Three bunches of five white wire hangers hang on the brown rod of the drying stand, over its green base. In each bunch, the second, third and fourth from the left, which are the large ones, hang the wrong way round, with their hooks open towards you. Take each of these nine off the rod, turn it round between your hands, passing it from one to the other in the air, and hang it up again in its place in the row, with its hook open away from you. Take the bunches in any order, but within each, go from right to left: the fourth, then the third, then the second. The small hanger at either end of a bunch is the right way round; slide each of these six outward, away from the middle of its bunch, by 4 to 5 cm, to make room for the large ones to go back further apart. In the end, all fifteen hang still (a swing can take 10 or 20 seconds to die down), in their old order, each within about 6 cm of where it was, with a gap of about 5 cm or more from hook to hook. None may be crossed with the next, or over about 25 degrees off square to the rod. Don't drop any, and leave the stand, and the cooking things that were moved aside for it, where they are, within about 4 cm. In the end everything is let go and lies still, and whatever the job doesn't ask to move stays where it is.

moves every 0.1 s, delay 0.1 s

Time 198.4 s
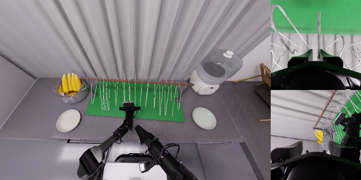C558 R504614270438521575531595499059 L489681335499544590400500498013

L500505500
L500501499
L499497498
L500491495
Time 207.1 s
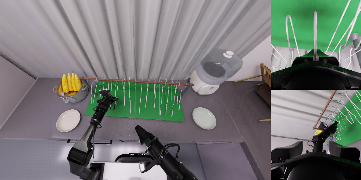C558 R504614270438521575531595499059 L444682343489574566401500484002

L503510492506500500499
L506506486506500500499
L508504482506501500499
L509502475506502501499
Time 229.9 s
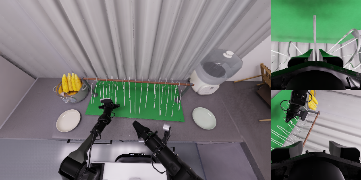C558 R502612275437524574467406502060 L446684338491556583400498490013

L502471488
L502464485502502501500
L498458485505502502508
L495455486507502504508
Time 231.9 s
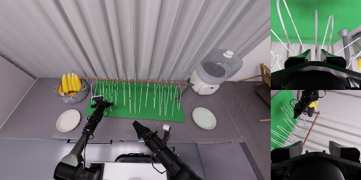C558 R502612275437524574467406502060 L434679337488563577401499486020

L500506507
L501503506
L501502505
L501501505
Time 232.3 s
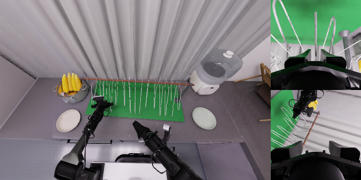C558 R502612275437524574467406502060 L434680337488563577401499486020

L501501505
L501501505
L501501504
L500501502
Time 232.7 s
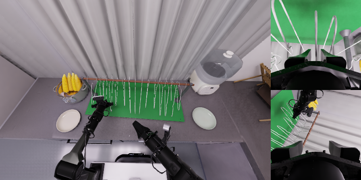C558 R502612275437524574467406502060 L434680338489562578401499486020

hold
hold
hold
hold
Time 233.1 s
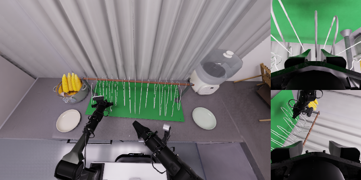C558 R502612275437524574467406502060 L434681338490561578401500487020

L500500500500500500480
L500500500500500500480
L500500500500500500492
hold
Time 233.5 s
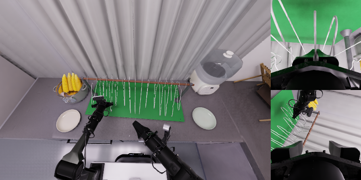C558 R502612275437524574467406502060 L434681338490561578401500487002

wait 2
L502495501
L503490501501501500499
L502484503
L502478504
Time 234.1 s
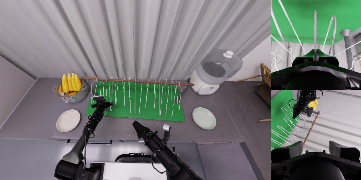C558 R502612275437524574467406502060 L434680339490561578401499487002

L503473505500500499499
L503472505499499498499
L504473506497499498499
L505475506497499498499
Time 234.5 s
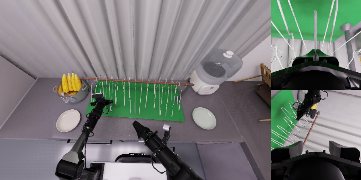C558 R502612275437524574467406502060 L434673341489562578401500486002

L505478506496499498499
L505480506496499498499
L505487508495500498499
L504494509494500498499
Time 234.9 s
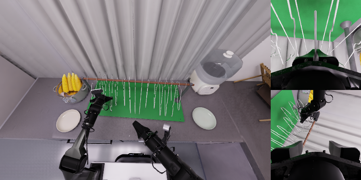C558 R502612275437524574467406502060 L435668344488567574401500484002

L504509508494500498499
L503521507495500498499
L502524501
L500523497500499499499
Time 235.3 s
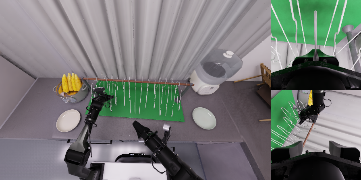C558 R502612275437524574467406502060 L436674346489572569401499485002

L501519493503499499499
L502513490505499499499
L503505486506500499499
L506501483506500499499
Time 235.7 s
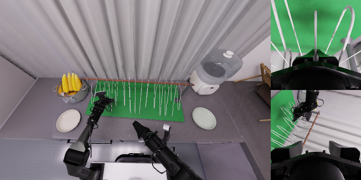C558 R502612275437524574467406502060 L435686343487574566402498483002

L508499478506501500499
L509498474506501500499
L509494466506501500499
L510490460505501501499
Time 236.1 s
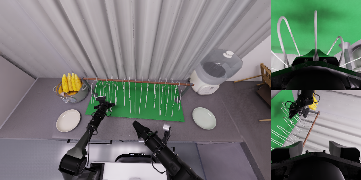C558 R502612275437524574467406502060 L436690334486571569402498482002

L508483453504502502499
L505478448504503503499
L502473443504506506499
L500471439504507508499
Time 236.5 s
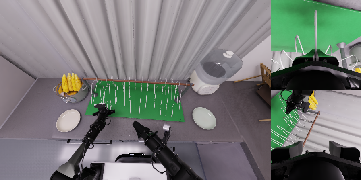C558 R502612275437524574467406502060 L438683318488566574401498486002

L495470437505509512499
L492471436505510515499
L483473439506510521499
L477475442506510526499
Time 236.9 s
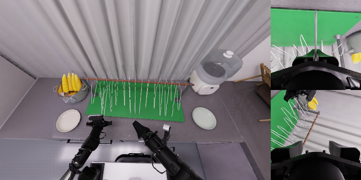C558 R502612275437524574467406502060 L438672299491559580401490496002

L470474451508510533499
L466472458509509538499
L468470472511508540499
L472469483513506540499
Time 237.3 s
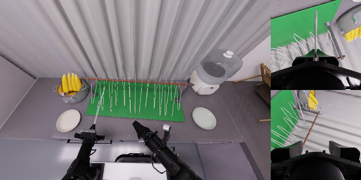C558 R502612275437524574467406502060 L429659280486542590410457507002

L486467498515507538499
L499466507517509537499
L516464514517512534499
L530463519516515532499
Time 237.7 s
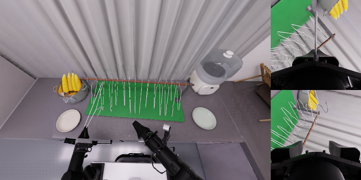C558 R502612275437524574467406502060 L426646278487519597429429504002

L543465521515517530499
L550467522514518528499
L550470522513516525499
L547472522512514522499
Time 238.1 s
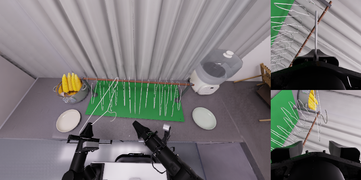C558 R502612275437524574467406502060 L438636281505501600448414504002

L538480519508510517499
L530486517506507513499
L518493514503503509499
L510497513501500506499
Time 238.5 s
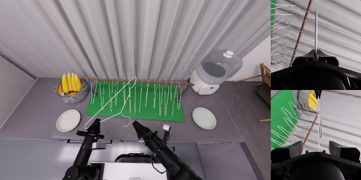C558 R502612275437524574467406502060 L452628284524492597465406501002

L503499512500497504499
L499502512498495502499
L498504513498495502499
L497504513497495501499
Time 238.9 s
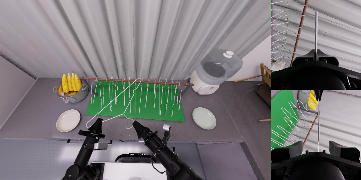C558 R502612275437524574467406502060 L454627284527490596467406499002

L497505513497495501499
L497505513497494501499
L497506511497495500499
L495503506498496499499
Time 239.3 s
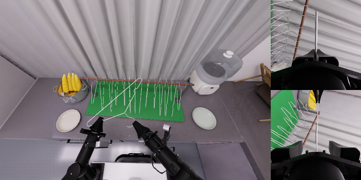C558 R502612275437524574467406502060 L454628287525493597469405501002

L496500502
L497499500
L499499500
hold
